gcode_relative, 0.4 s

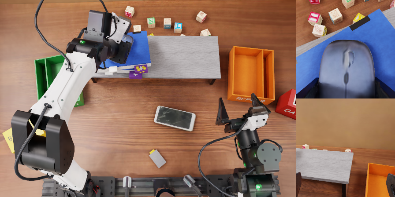R 244 -227 203, 99 13 -1, 13 -99 -1, 95. L 447 124 168, 52 -27 -81, -45 -89 1, 58. Camera 24 27 902, 31 1 -95, -2 -100 -2

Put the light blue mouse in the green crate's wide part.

T2 G91 G1 X-9.6 Y26.4 Z43.2 A-0.7 B-0.8 C3.4 S52.7
